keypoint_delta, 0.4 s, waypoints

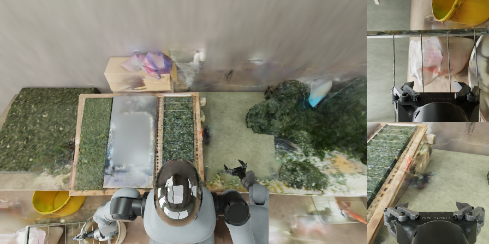R 319 1135 422, -25 55 80, 95 -1 30, 102. L -773 1552 -8, -91 39 -17, 37 92 11, 87. Camera 1305, 0 84 54, 100 0 0

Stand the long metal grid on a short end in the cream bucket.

L505504502502506501497498500
